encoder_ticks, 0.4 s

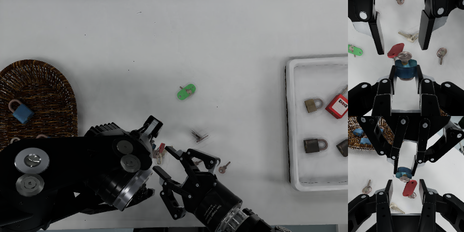R joints 20 -16 12 91 19 -6 20, 291 35 123, 58 70 -41, 81 -52 27, 46. L joints -89 11 21 -89 -29 32 34, 318 77 117, 11 -7 -99, -81 58 -13, 30. Camera 311 5 703, 12 2 -99, 1 -100 -2
2278,1869,2185,3086,2260,1984,2280,46,1030,2171,2289,1034,1723,2408,2433,30

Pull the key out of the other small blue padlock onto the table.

2299,1922,2190,3023,2266,1989,2270,3,1007,2161,2314,1039,1697,2398,2418,0
